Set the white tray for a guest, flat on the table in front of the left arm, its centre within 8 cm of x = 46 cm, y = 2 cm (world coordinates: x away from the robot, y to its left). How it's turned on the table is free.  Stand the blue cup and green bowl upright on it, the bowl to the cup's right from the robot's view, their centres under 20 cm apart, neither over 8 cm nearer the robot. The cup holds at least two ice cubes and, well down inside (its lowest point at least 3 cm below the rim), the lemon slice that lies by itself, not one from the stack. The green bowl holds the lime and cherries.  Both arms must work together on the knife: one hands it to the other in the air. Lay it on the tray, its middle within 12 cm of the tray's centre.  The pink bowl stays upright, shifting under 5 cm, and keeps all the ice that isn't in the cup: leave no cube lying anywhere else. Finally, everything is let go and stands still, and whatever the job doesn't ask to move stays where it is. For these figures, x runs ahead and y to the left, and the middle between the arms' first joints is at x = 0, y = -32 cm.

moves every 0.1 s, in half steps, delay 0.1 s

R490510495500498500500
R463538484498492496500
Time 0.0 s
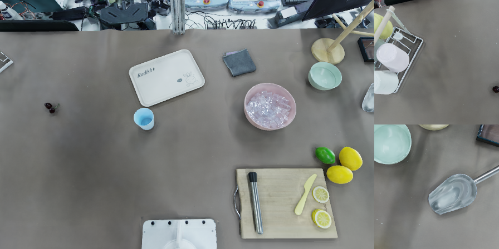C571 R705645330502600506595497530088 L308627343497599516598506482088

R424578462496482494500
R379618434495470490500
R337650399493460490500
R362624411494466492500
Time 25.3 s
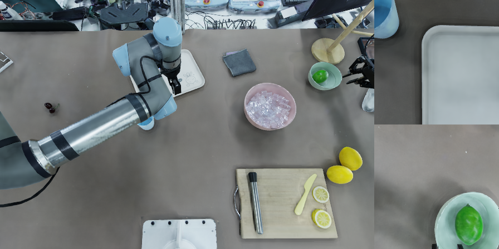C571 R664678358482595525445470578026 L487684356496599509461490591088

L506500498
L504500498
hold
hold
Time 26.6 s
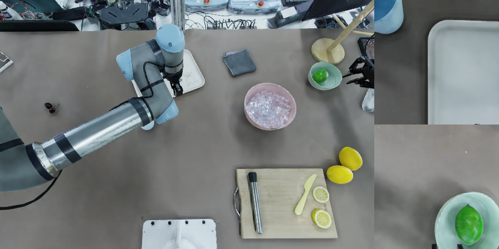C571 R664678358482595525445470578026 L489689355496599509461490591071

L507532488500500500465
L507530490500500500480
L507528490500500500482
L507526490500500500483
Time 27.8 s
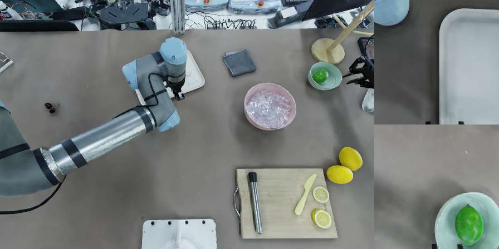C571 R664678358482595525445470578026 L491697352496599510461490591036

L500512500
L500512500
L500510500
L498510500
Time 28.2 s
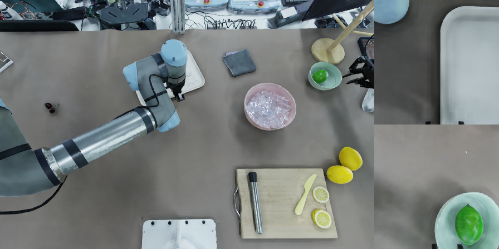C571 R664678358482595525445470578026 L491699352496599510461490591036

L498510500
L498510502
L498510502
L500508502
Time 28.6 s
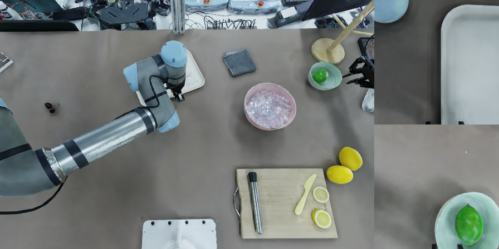C571 R664678358482595525445470578026 L491700352496599510461490591036

L500508502
L500508500
L498508500
L498508500
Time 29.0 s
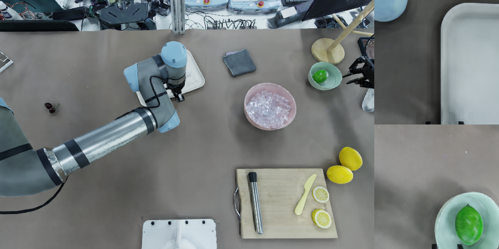C571 R664678358482595525445470578026 L491701352496599510461490591036

L498508500
L498508502
L500506502
hold
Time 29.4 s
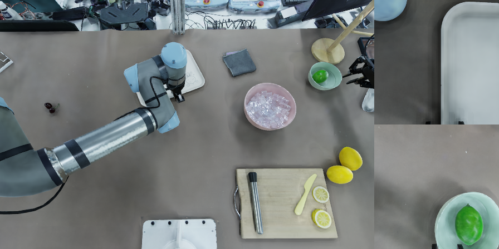C571 R664678358482595525445470578026 L491702352496599510461490591036

hold
hold
hold
hold
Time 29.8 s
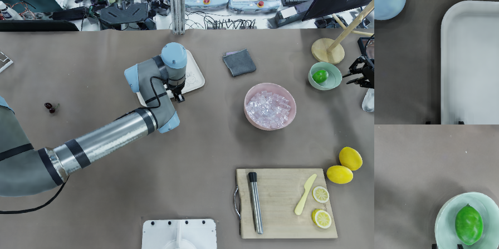C571 R664678358482595525445470578026 L491702352496599510461490591036

L498500500500500500464
L498500498500500500465
L498500498500500500464
hold
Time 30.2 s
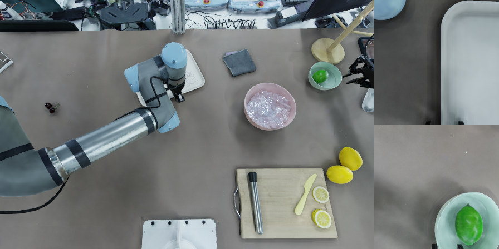C571 R664678358482595525445470578026 L491702352496599510461490591027

L496500498500500500481
L496502498500500502490
L496498498506500504490
L498496500514500507490
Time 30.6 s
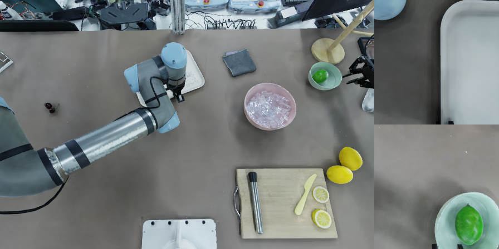C571 R664678358482595525445470578026 L491702352496599510461489591011

L498492500521500511490
L500488502529500512490
L500484502531500514490
L502482502535500514490
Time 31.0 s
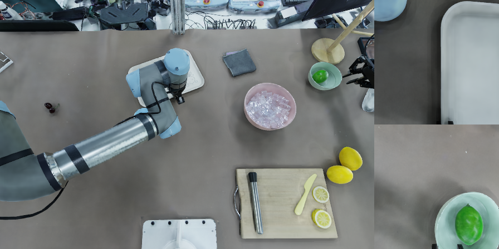C571 R664678358482595525445470578026 L491702352492598517461481590010

L502482502535500514491
L502480502535500514492
L502480502535500514492
L502480502535500516493
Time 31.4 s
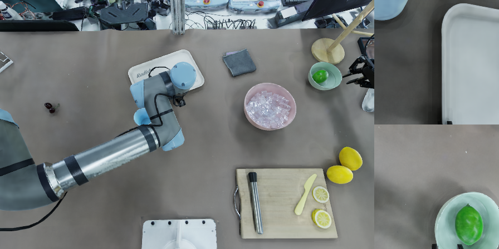C571 R664678358482595525445470578026 L491700352486594531463466586007

L502480502535500516494
L502480502535500516494
L500462498531500514495
L498444496526502509495
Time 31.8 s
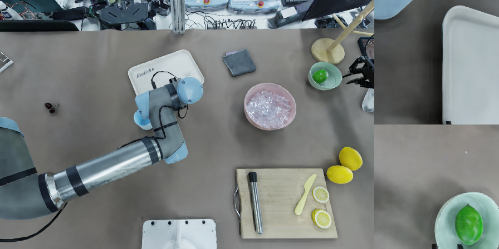C571 R664678358482595525445470578026 L490698352480587544466451580005

L491406489518502507496
L485374485512504503496
L483364485506504502496
L483366485
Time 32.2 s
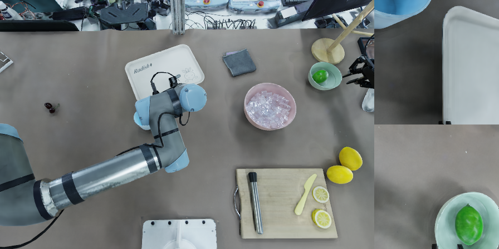C571 R664678358482595525445470578026 L490688350478583552468444576005

L484398493
L490432497
L494460500
L498478502
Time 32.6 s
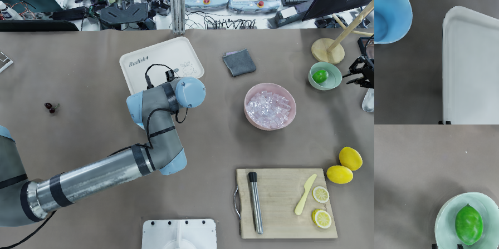C571 R664678358482595525445470578026 L488676349478582553469443576005

L498488504
L500492504
L500494506
L500496504
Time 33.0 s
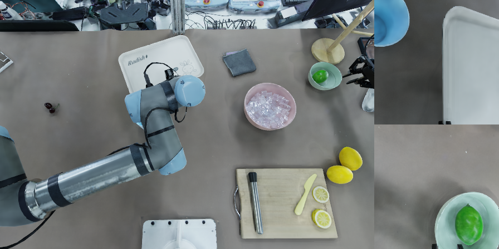C571 R664678358482595525445470578026 L487674349478582553469443576005

hold
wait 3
L494500492
L485498483500502498496
L477496475500504498496
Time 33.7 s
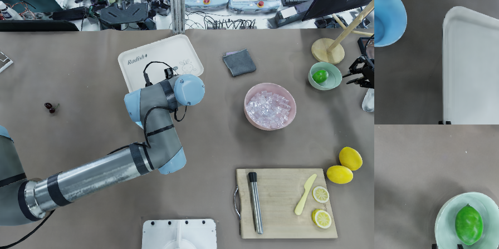C571 R664678358482595525445470578026 L487673349478582553469443576005

L468498468
L466498464500506500496
L470498470
L470498468
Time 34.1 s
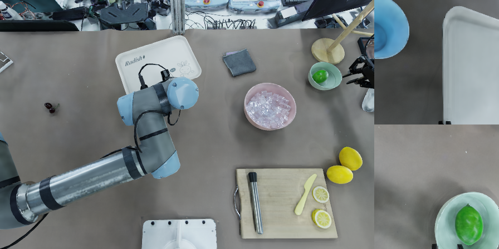C571 R664678358482595525445470578026 L484672346480582553470443576005

L470498468500504502496
L468498466
L466498464500506502496
L464498464
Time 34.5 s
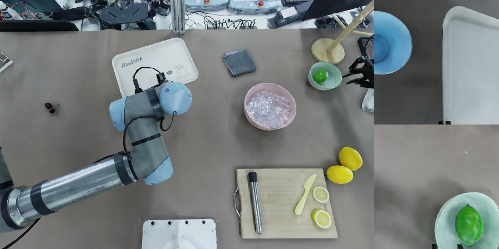C571 R664678358482595525445470578026 L481672343480582554471443577005

L462498464500506500496
L462498462
L462496462500506500496
L470498470
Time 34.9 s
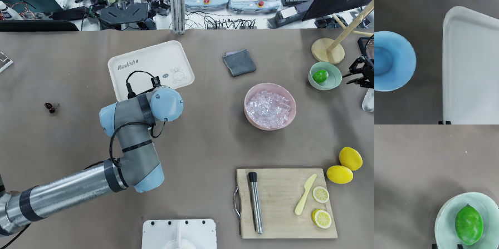C571 R664678358482595525445470578026 L476671339481582554473443577005

L470498470
L470500470500504502496
L468500468
L466500464500506502496
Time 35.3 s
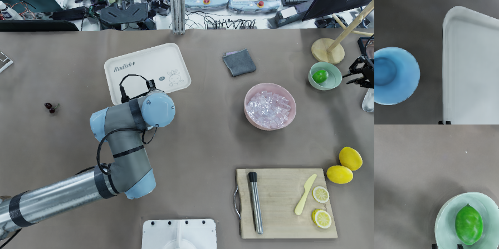C571 R664678358482595525445470578026 L473670335482582555474443578005

L464500464
L462500462500506500496
L462500464
L462500464500506500496
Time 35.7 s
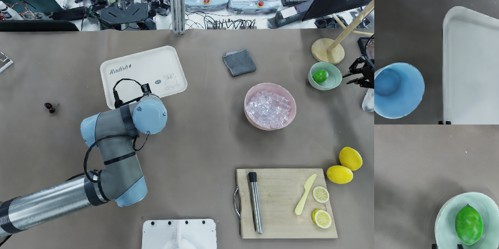C571 R664678358482595525445470578026 L469670331483582555476442578005

L471500470
L471500470
L471500470500504500496
L468500468500504500496
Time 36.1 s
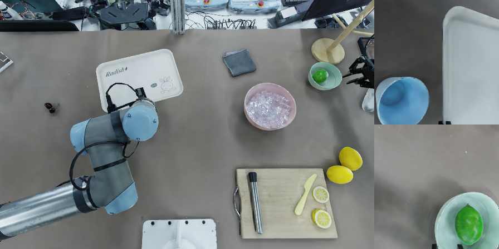C571 R664678358482595525445470578026 L465670328484582555478442579005

L466502466500506500496
L464502464
L464502464500506500496
L464502464
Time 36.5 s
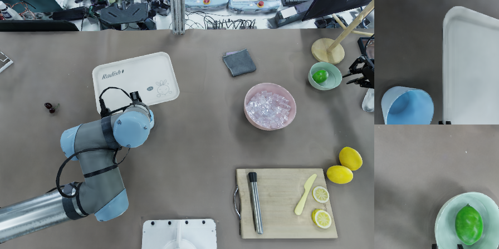C571 R664678358482595525445470578026 L461670324486582556479442579005

L464502464500506502496
L471502470
L471502470
L471502470500504500496
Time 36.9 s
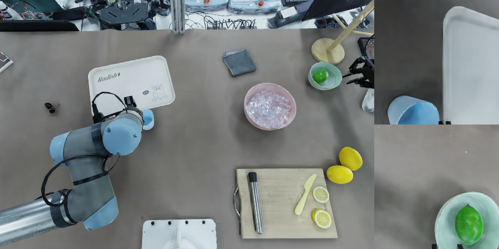C571 R664678358482595525445470578026 L457670320486582556481442579005

L468502468
L466502466500506500496
L464502464
L464502464500506500496
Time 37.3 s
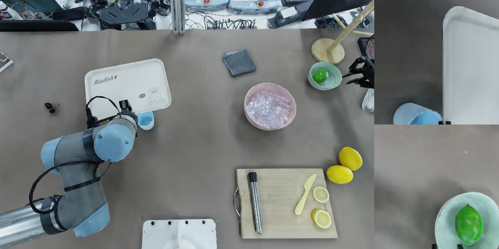C571 R664678358482595525445470578026 L453670317487582556482442580005

L464502464
L464502464500506500496
L471502470
L471502470
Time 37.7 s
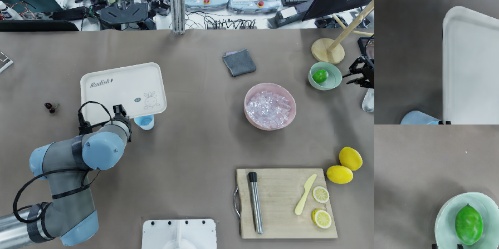C571 R664678358482595525445470578026 L449670313489582556484442580005

L471502470500504500496
L470502468500504500496
L466502466500506500496
L464502464
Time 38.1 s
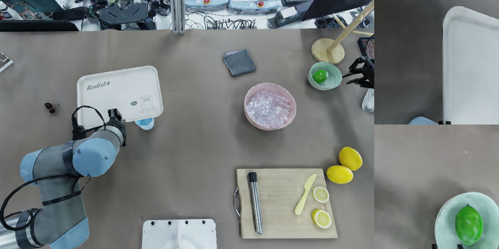C571 R664678358482595525445470578026 L445670309489582557485442580005

L464502464
L464500464500506500496
L464500464
L471500472
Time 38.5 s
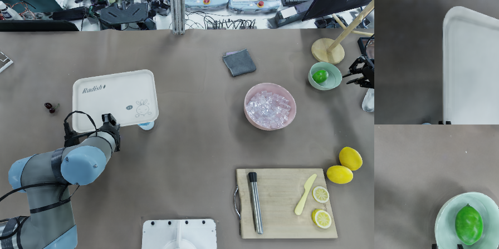C571 R664678358482595525445470578026 L441670305491582557487442581005

L471502472500504500496
L471502470500506500496
L468502468
L466502466
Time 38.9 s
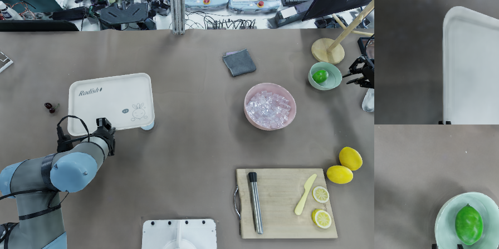C571 R664678358482595525445470578026 L437670302492582557488442581005

L466502464500506500496
L464502464
L464500464500506500496
L464500464
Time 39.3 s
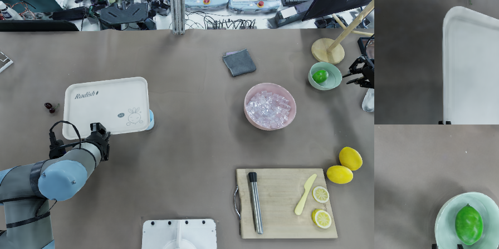C571 R664678358482595525445470578026 L433670298493582557490442581005

L471500472
L471500472500504500496
L471502470500504500496
L468502468500506500496
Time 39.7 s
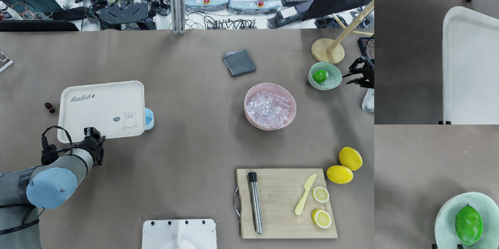C571 R664678358482595525445470578026 L429670295494582557491442581005

L466502466
L464502466
L464500464500506502496
L464500464
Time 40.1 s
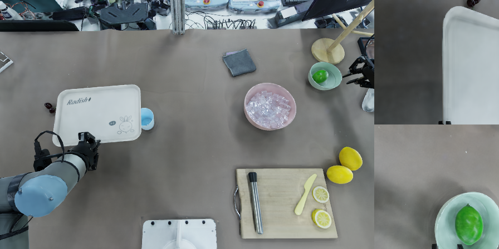C571 R664678358482595525445470578026 L425671291495582557493443582005

L464500464500506500496
L471500472
L471502472
L471504472500504500496
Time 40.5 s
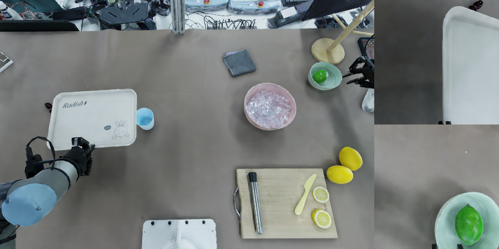C571 R664678358482595525445470578026 L421671287496582557495443582005

L468504468500506500496
L466504466
L464504466
L464504466500506500496
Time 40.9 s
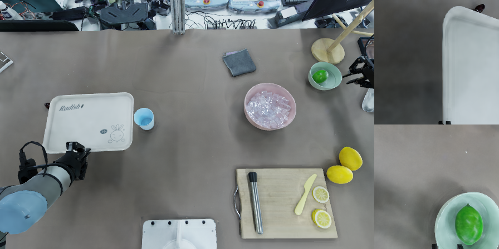C571 R664678358482595525445470578026 L418671284497582557496443582005

L464504464
L464504466500506500496
L470514468
L473524473
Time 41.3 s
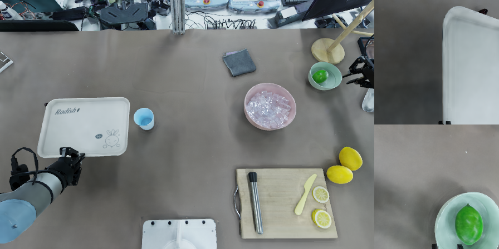C571 R664678358482595525445470578026 L414672280499582557498443582005

L477532477
L479540479
L479544481500502502496
L483540483
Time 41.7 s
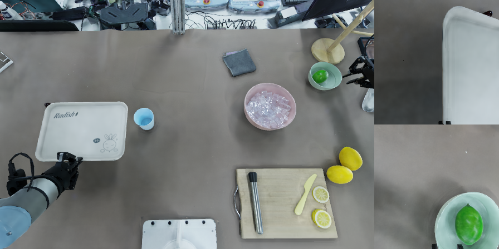C571 R664678358482595525445470578026 L411675277500582557499443582005

L487542487
L493544490
L494548494
L498550496
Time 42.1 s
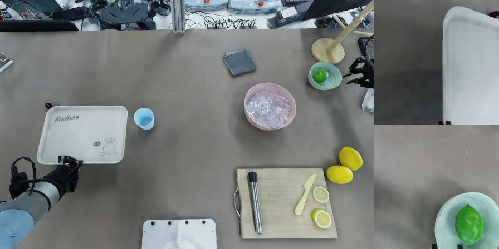C571 R664678358482595525445470578026 L409680275499582557500443582005

L500550496
L500546496
L500546496
L500544496
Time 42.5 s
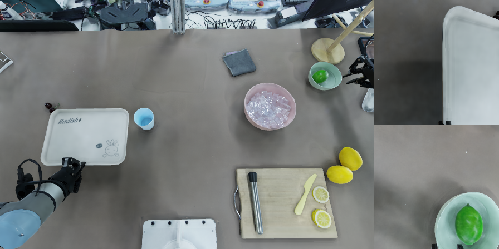C571 R664678358482595525445470578026 L409685275499582557500443582005

L500542498
L500540498
L500536498
L500534498
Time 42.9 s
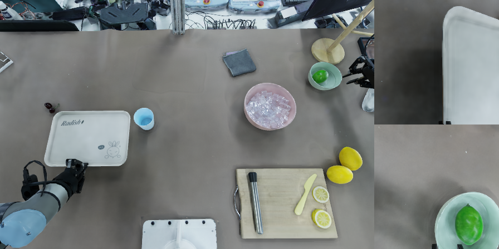C571 R664678358482595525445470578026 L409690275499582557500443582005

L500530498
L500526498
L500524498
L500522498
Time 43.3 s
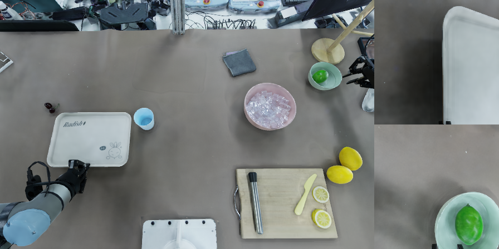C571 R664678358482595525445470578026 L409694275499582557500443582005

L500520498
L500520498
L500518498
L500516498
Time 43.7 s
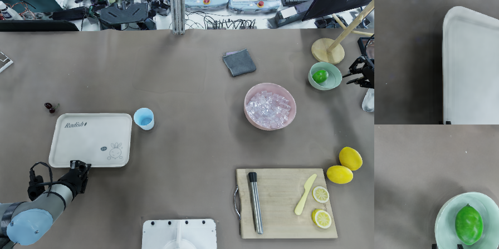C571 R664678358482595525445470578026 L409696275499582557500443582005

L500514498
L500514498
L500512498
L500512498
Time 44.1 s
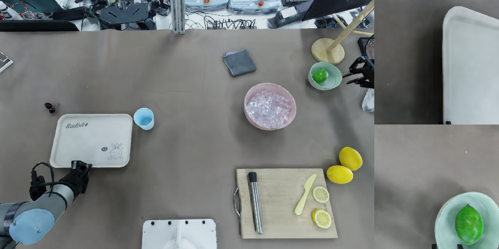C571 R664678358482595525445470578026 L410698275499582557500443582005

L500510498
L500510498
L500510498
L500510498
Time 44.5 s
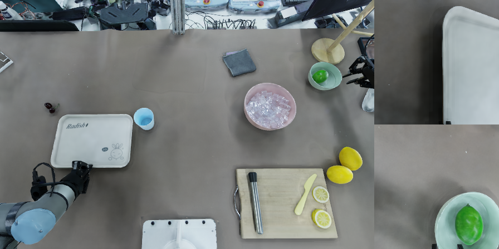C571 R664678358482595525445470578026 L410699275499582557500443582005

L500510498
L500510498
L500510498
L500510498
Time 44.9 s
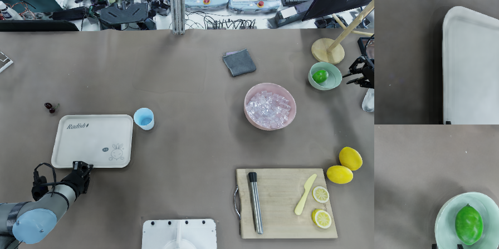C571 R664678358482595525445470578026 L410700275499582557500443582005

L498510498
L498508498
L498506498
L500504498
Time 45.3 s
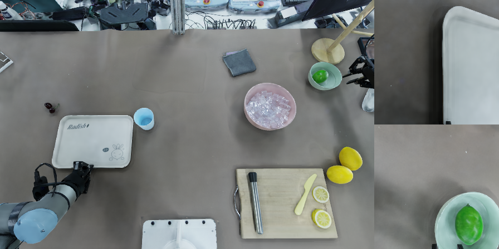C571 R664678358482595525445470578026 L410701275499582557500443582005

hold
hold
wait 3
L500498500500500500514
L500494500500500500510
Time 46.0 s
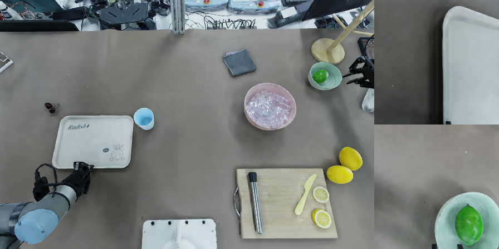C571 R664678358482595525445470578026 L410701275499582557500443582005

L500494500500500500510
L500496500500500500510
L497472490
L495450482
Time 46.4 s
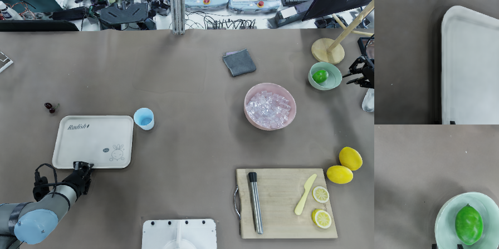C571 R664678358482595525445470578026 L410701275499582558500442582015

L478424503492490496515
L460406528484480493515
L443402561476470491533
L427400586471462488533
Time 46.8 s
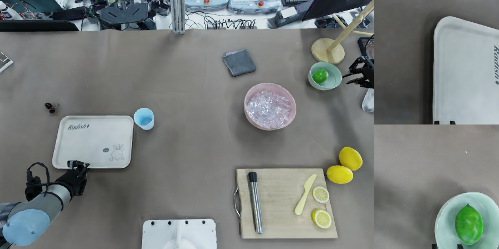C571 R664678358482595525445470578026 L408693275499583555496445583022

L419402602467458486537
L414402612465456486535
L420410604467458486531
L431418597471462486528
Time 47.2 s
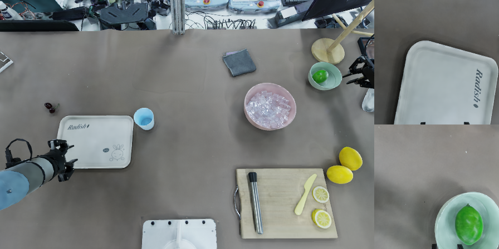C571 R664678358482595525445470578026 L398682286494590543479457588056

L452440568478474491513
L470460544486482493510
L485478525492490496500
L491488512
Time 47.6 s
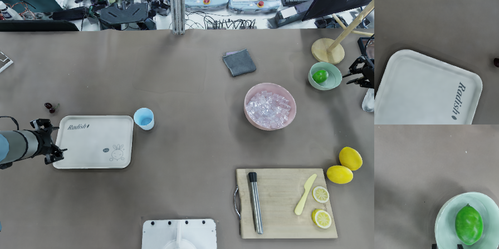C571 R664678358482595525445470578026 L392674295494594533467467588076

L496496506
L498498504
hold
hold
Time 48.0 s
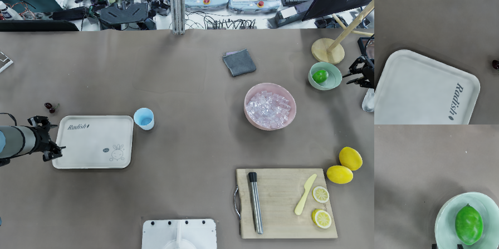C571 R664678358482595525445470578026 L391673296494595532465468588076

hold
L496508506
L483526521496496502500
L463550548490488501500
L442574579482480501500
